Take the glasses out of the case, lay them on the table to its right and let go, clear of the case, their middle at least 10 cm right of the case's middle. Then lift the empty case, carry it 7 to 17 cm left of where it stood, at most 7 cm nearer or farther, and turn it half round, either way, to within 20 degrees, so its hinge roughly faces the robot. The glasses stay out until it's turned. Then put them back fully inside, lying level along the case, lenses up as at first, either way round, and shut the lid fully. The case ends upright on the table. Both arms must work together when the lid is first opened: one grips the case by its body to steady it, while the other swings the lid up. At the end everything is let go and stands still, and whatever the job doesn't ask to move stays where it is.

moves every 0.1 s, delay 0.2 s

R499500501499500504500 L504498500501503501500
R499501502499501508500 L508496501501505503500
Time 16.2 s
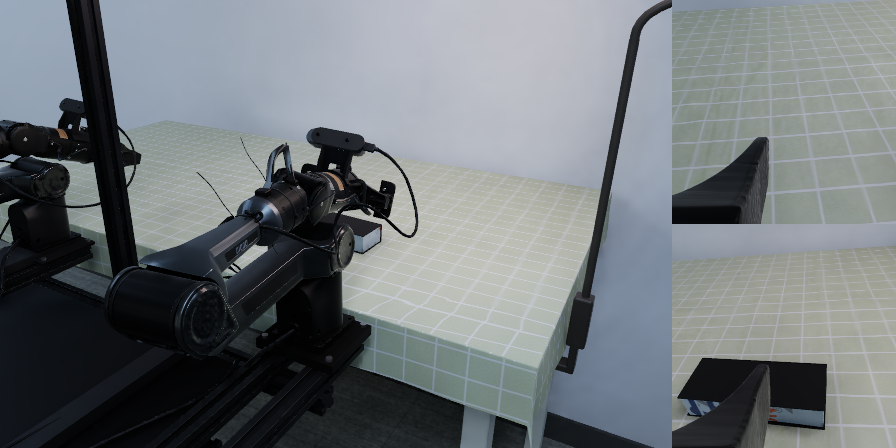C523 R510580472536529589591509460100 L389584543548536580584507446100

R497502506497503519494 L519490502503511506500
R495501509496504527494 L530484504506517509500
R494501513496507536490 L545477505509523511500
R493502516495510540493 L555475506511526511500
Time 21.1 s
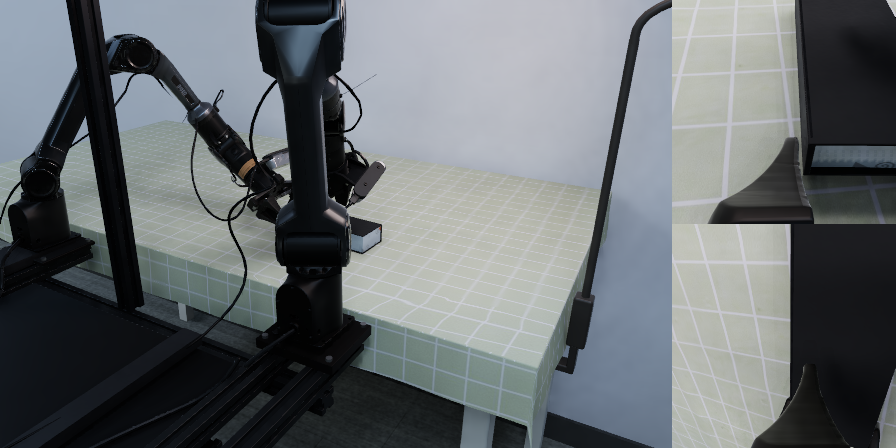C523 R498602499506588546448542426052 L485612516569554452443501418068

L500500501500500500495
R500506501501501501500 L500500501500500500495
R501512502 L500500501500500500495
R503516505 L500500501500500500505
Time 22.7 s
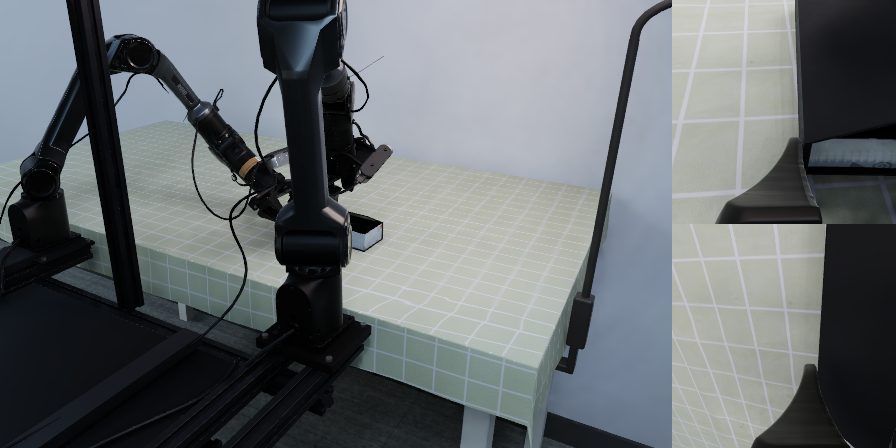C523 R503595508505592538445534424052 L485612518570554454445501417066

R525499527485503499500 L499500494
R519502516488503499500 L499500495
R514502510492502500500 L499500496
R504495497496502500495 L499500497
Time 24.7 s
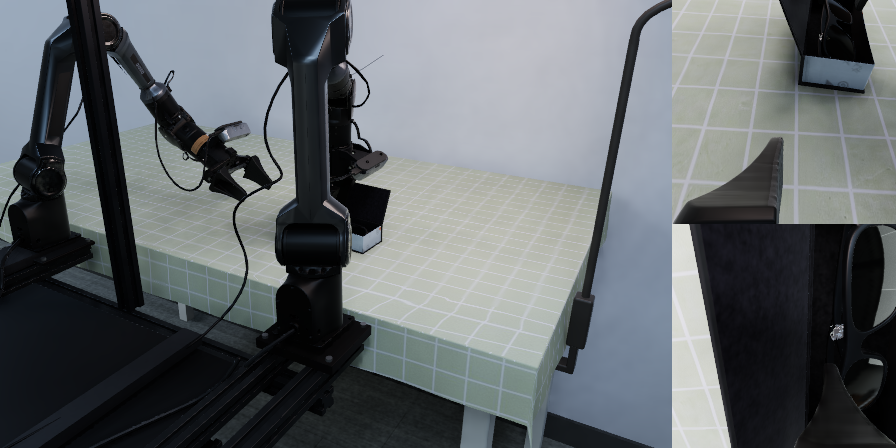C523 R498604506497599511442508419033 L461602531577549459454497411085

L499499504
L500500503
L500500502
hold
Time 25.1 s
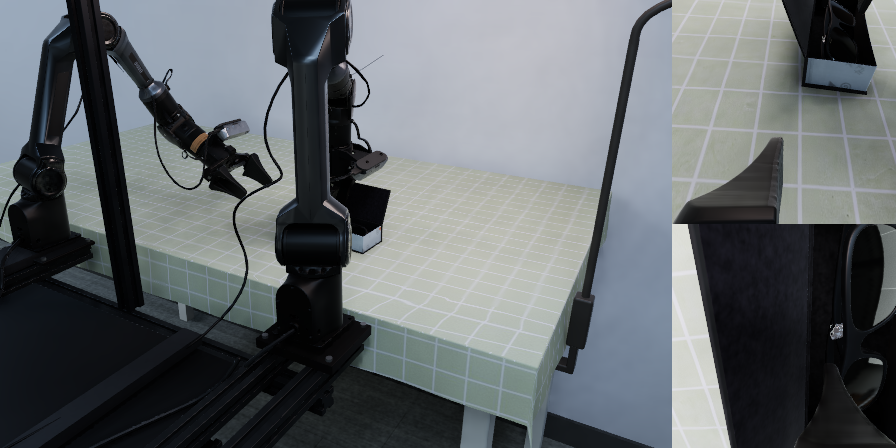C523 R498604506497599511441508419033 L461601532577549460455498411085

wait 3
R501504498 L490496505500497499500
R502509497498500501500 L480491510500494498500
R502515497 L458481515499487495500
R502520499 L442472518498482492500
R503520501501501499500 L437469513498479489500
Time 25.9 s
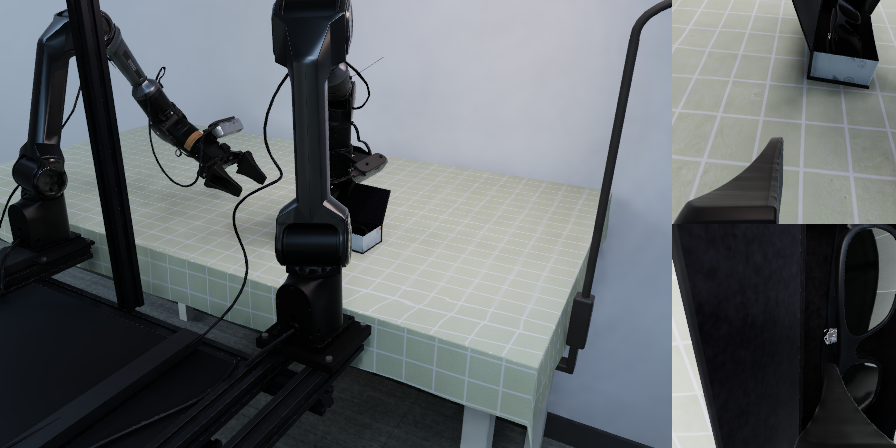C523 R497606504496600509442505419033 L454599535580549466462498408085

R504518502502501498500 L441469507499478488500
R505511505512500496500 L457475501500483489500
R505507506520499494500 L470480499501487491500
R504503505517499495500 L486487499501493493500
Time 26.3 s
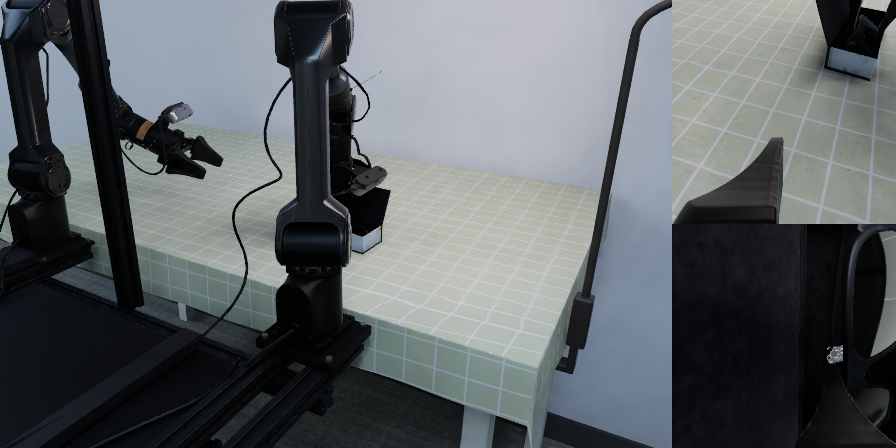C523 R498611505497599511441507419032 L435591539589542484483499401085

R503499505510499497500 L495492499501497496500
R502496505505500498500 L500495500500499497500
R502496503 L501496500
R502496503502500499494 L501496500
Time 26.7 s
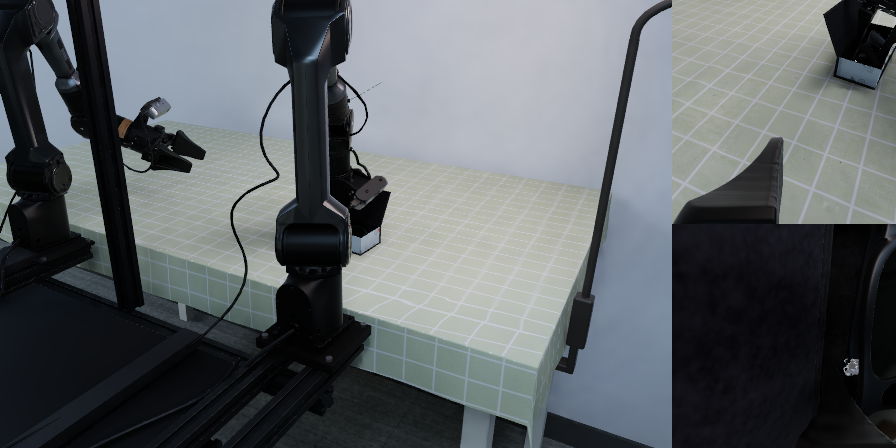C523 R499614505500597525442520421032 L430588538592538492491500400085

R502496503502499499494 L502496499
R501497502502499499488 L501497499
R501497502501499499488 L501498500
R501495501501499500488
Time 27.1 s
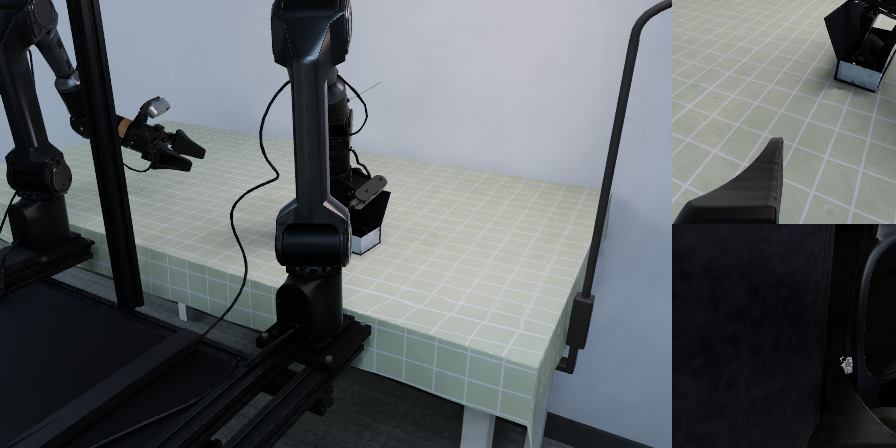C523 R499613506501597526442521422026 L430587538593537492492500400085

R500492500500500500494
R499481500500500500494
R499470500499500500494
R500469500499500500504
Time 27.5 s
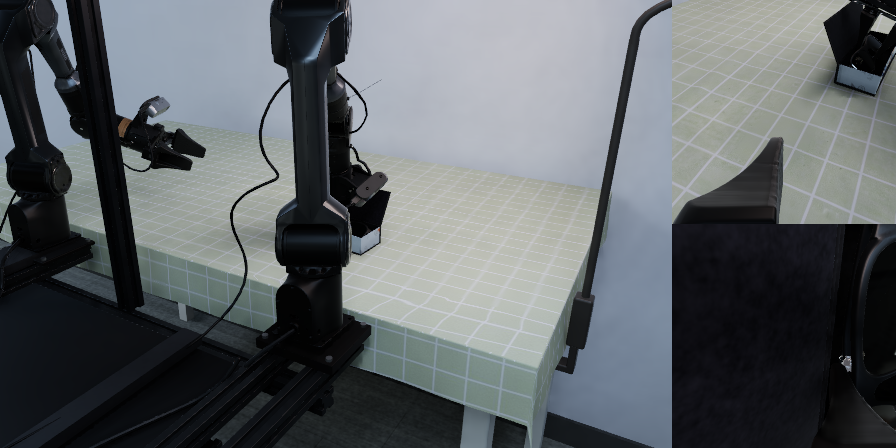C523 R499611506502596528443524421025 L430587538593536492492500400085

R500472499
R500484498
R500492498
R500497499
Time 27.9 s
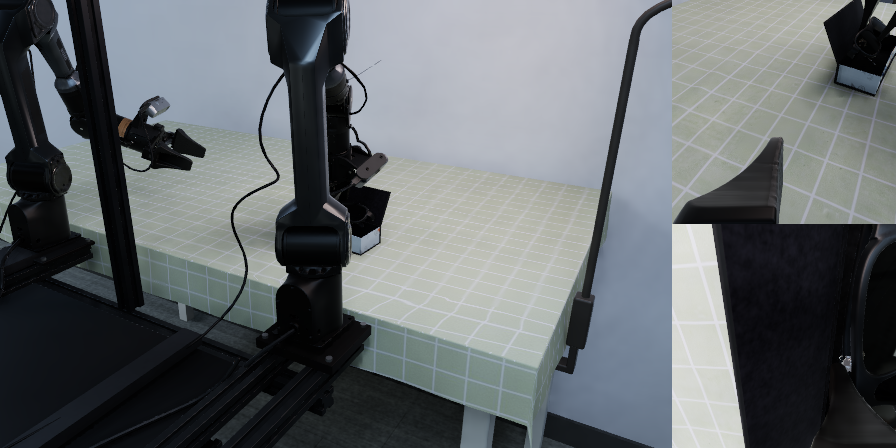C523 R499602506502596528443524421025 L430587538593536492492500400085

R500497500
R500497500
R500498500
hold
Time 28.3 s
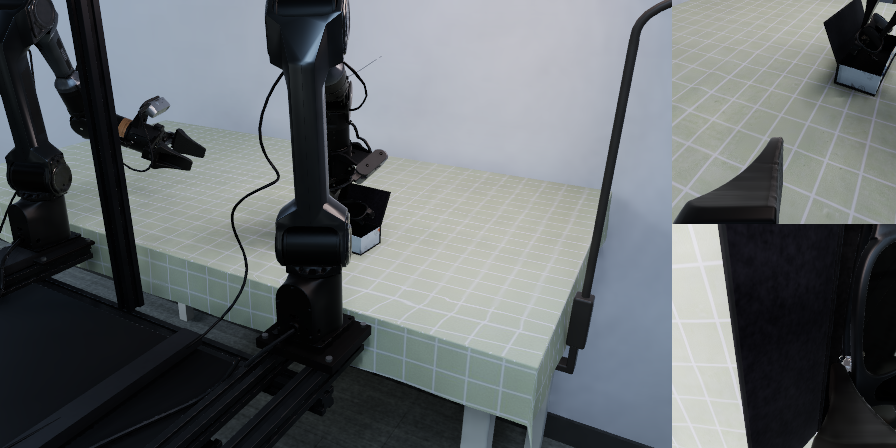C523 R499601506502596527443523421025 L430587538593536492492500400085

hold
hold
R508500495
R516500489
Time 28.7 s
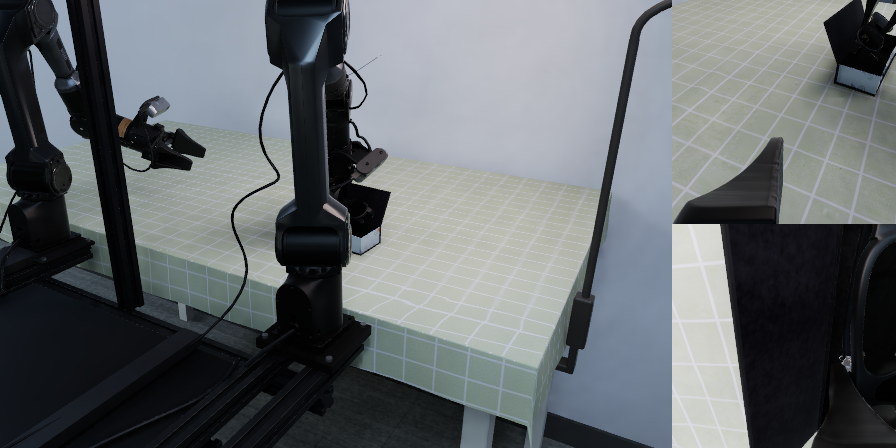C523 R499601506501596527443523421025 L430587538593536492492500400085

R534501476
R547504464
R557505455
R560504452
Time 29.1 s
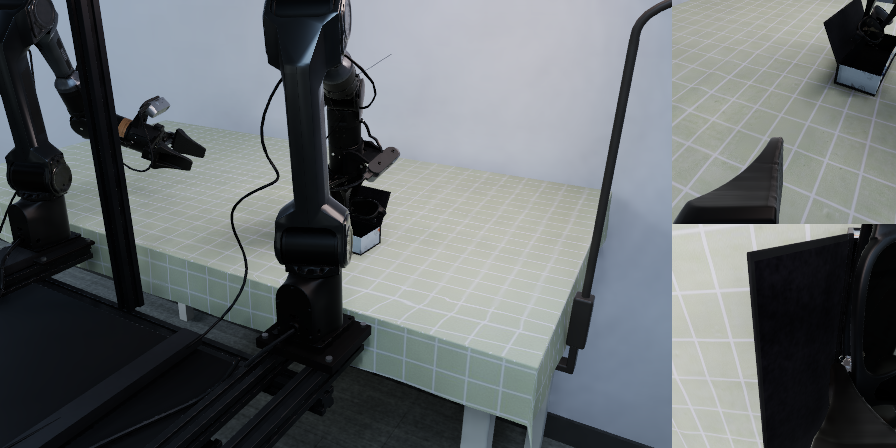C523 R506600502503596528443525422025 L430587538593536492492500400085

R557507453499498501500
R553509456
R537519468
R523529478
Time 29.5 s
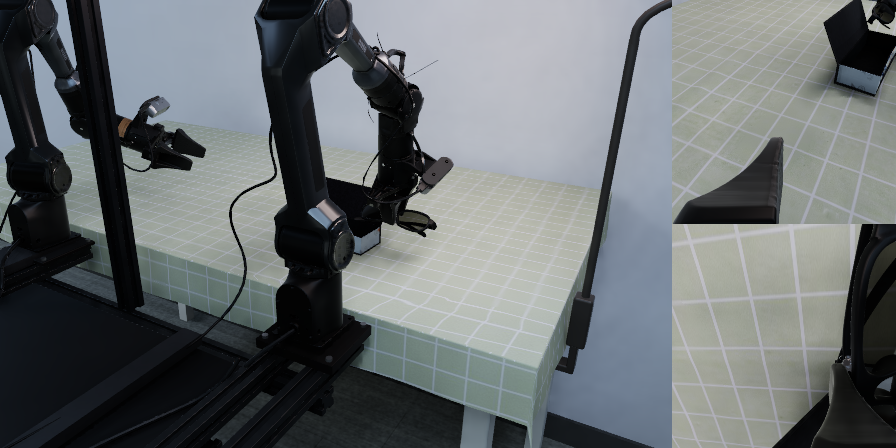C523 R527600488503596528442524422025 L430587538593536492492500400085

R509534488
R505533495
R502525498
R502519498
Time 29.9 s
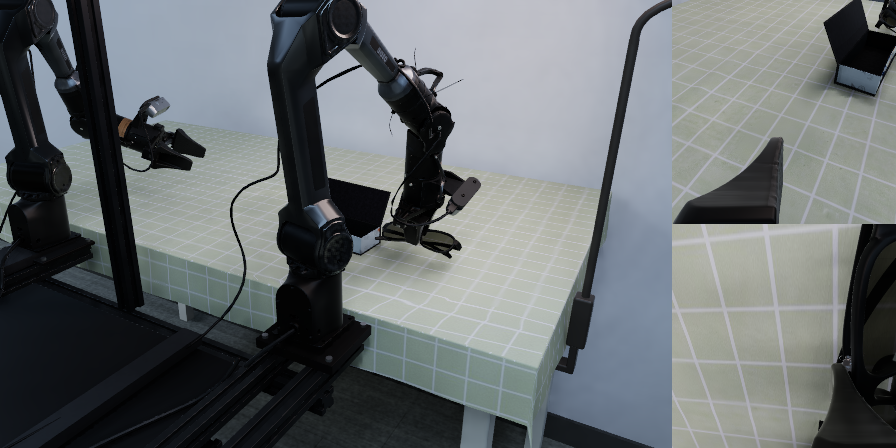C523 R534608481500596527444522420025 L430587538593536492492500400085

R501512498
R501509498
R501510498499502500514
R501513498499502500511
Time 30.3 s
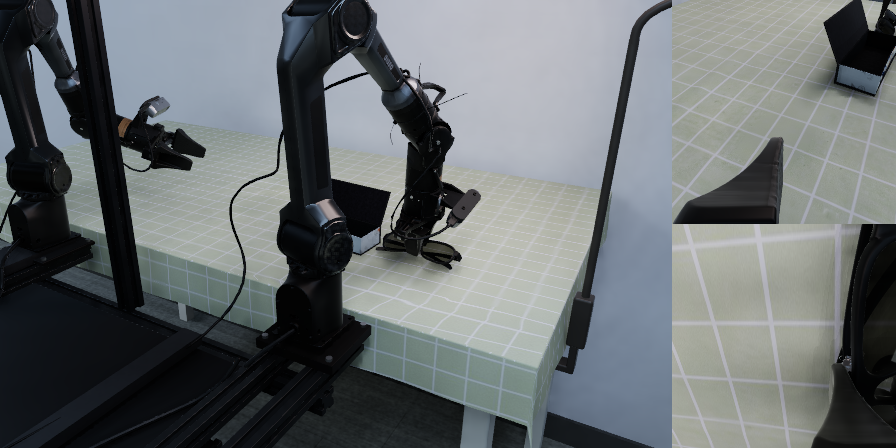C523 R535611481501596527444523420025 L430587538593536492492500400085

R500512498499502500506
R499509498
R498504498
R497501497
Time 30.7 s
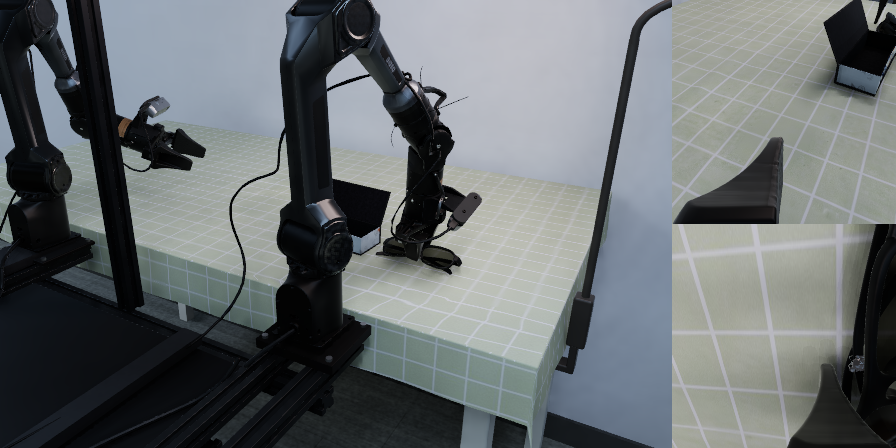C523 R535613481502596527444523421036 L430587538593536492492500400085

R496491496
R495481495
R487474499498500501500
R480470503497500502500
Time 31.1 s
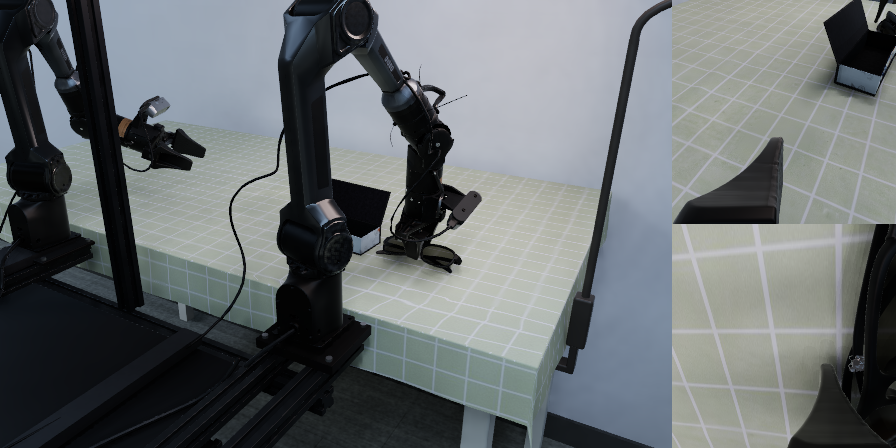C523 R535611481502596527443523421036 L430587538593536492492500400085

R463479513495500503500
R450489520493501504500
R438499527490502505500
R432503531489502505500
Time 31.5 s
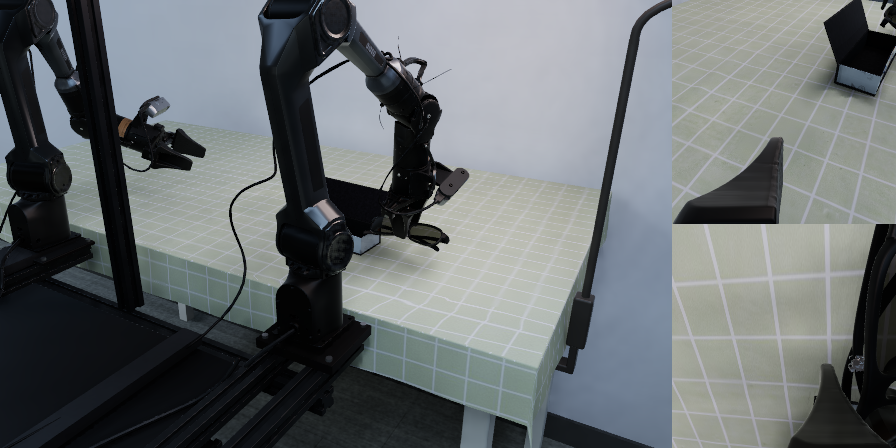C523 R525602485500597523444519419036 L430587538593536492492500400085

R433504531489502505500
R436507528489503505500
R451507520491503504500
R464507513492502503500
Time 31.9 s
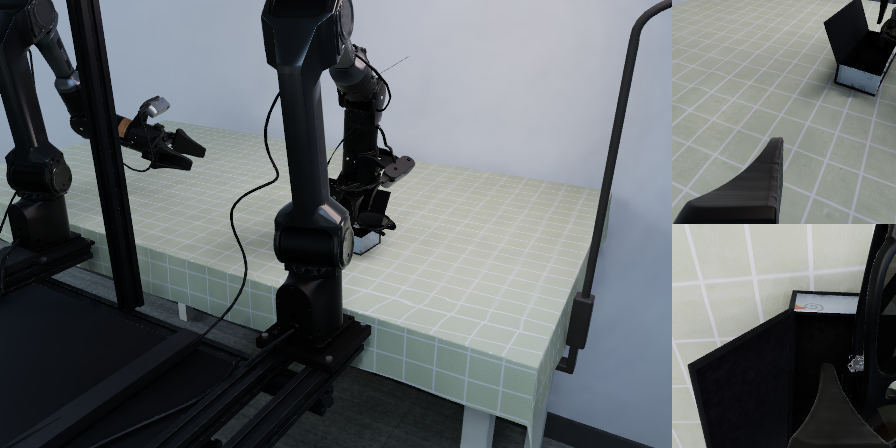C523 R503602496495599513443508418036 L430587538593536492492500400085

R481506505494501502500
R491506500496501501500
R497505498
R498505498
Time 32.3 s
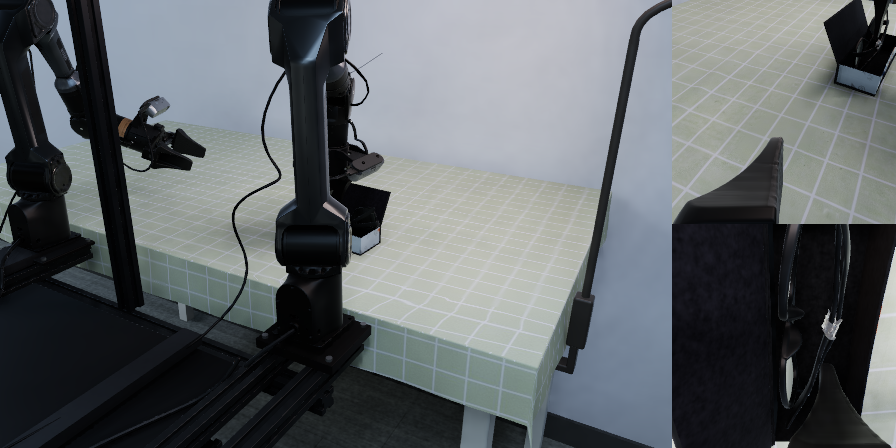C523 R494602500493599508442503419036 L430587538593536492492500400085

R499505497
R499505498
R499504498
R499503498
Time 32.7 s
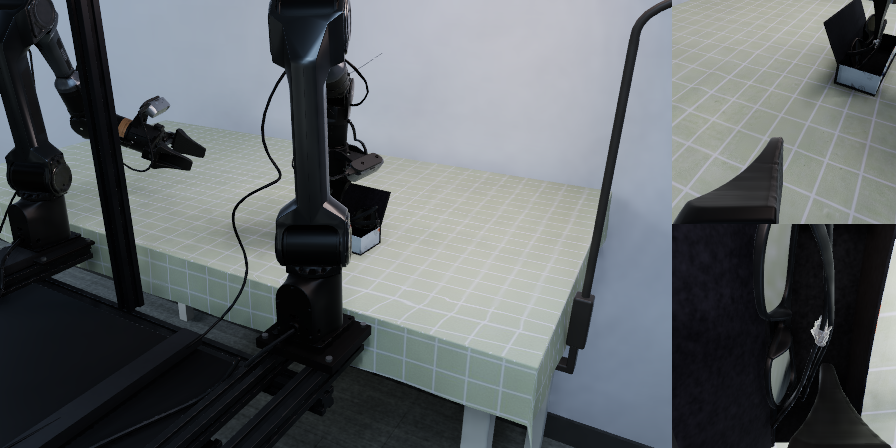C523 R494603500493599508441502419036 L430587538593536492492500400085

R500502499
R500501499
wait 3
R500495499500500500494
R500490499500500500494
R506482500498501500488
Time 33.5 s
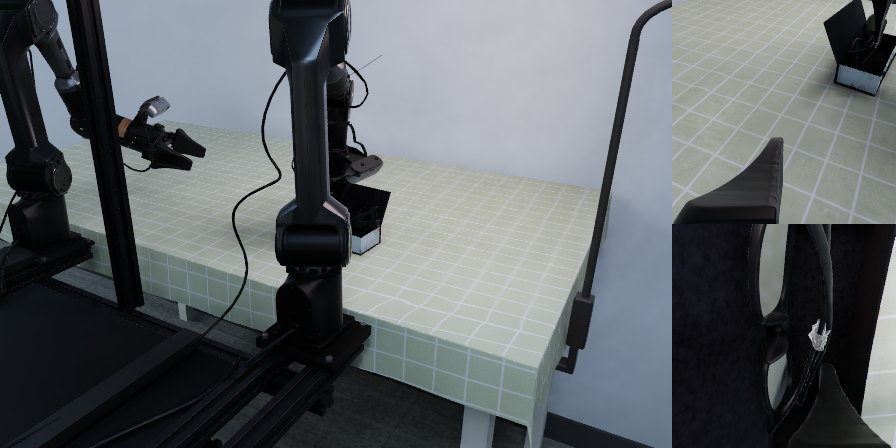C523 R494604499493600506441501419034 L430587538593536492492500400085

R512475504497503500488
R524476506494507500492
R535481506491510500500
R538490505492511500500
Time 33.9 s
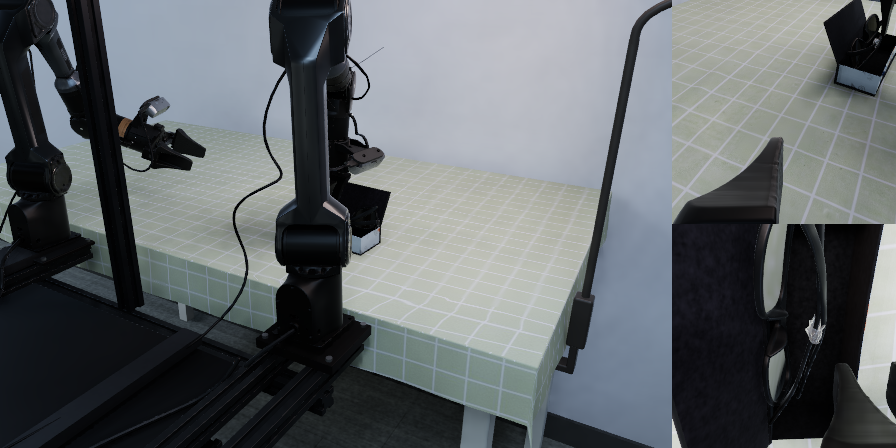C523 R496598500492600502440497420019 L430587538593536492492500400085

R536495505494510499500
R527498505498506499500
R519499505499504499500
R511499503
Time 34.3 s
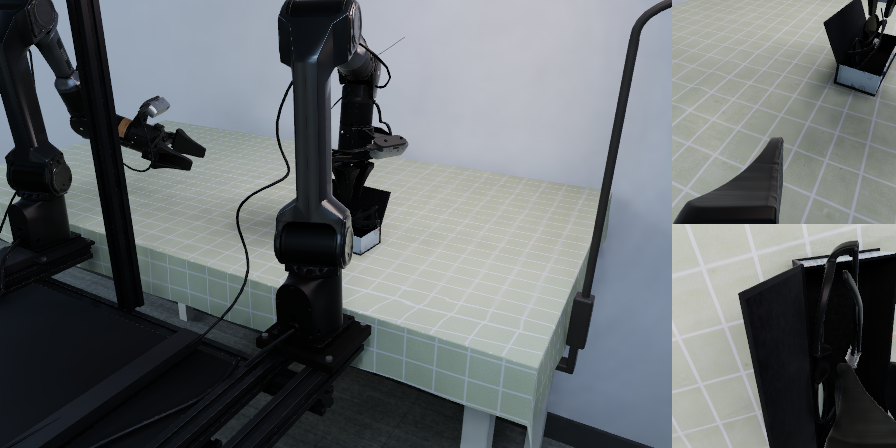C523 R506596502492600495432491427019 L430587538593536492492500400085

R507499501
R504499500
R504498501
R504498501
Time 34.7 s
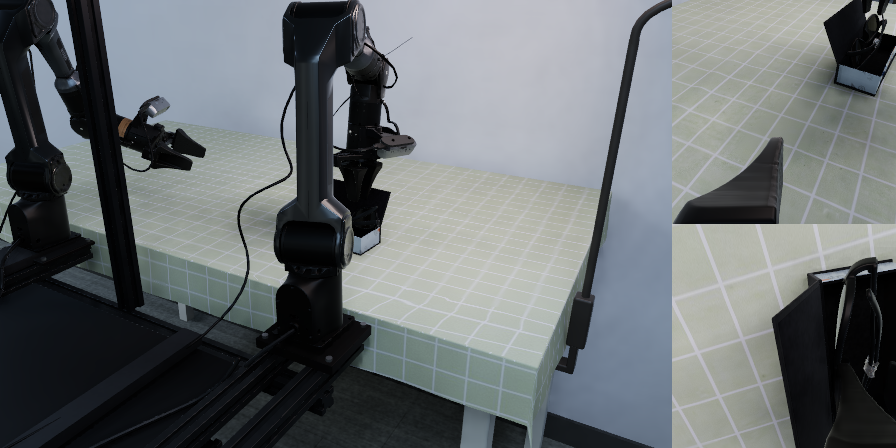C523 R509596502493600495430491429019 L430587538593536492492500400085

R504498501
R503499500
hold
hold
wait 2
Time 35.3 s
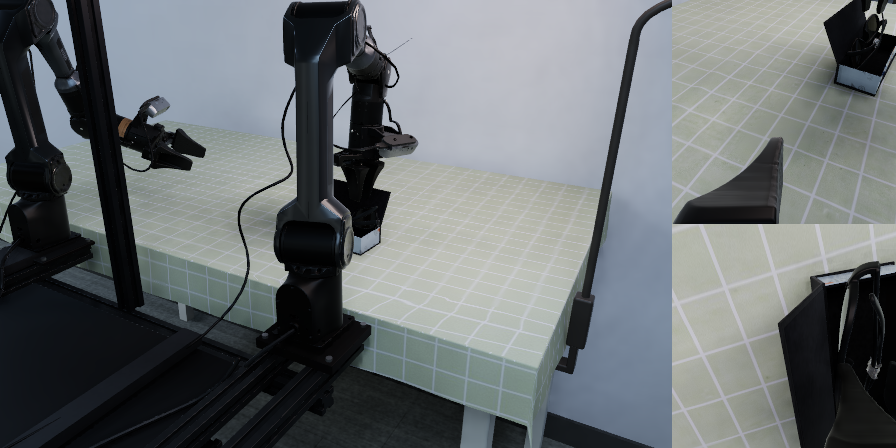C523 R510596502493600495430491429019 L430587538593536492492500400085

R502504501499500500500
R504508502498500501500
R504507502
R502504501
R500504501499500500500
R499506501498500501500
R499509500
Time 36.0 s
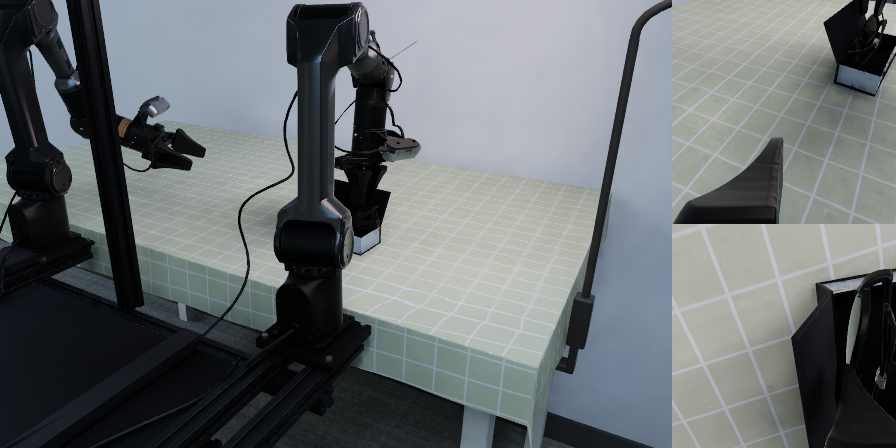C523 R511598503492599493430489429019 L430587538593536492492500400085

R499509500
R499506500
R499505500
R498505500500500500494
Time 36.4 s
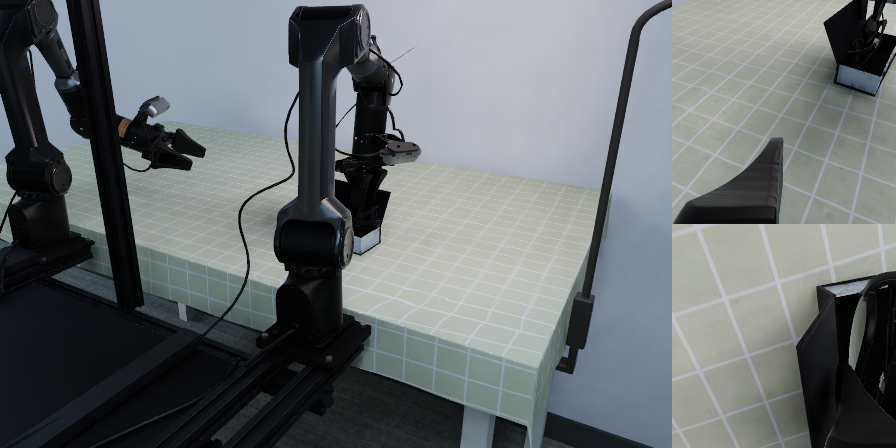C523 R511600502492599491430488429019 L430587538593536492492500400085

R497507499500500500494
R497508498500500500494
R497508497
R497507498
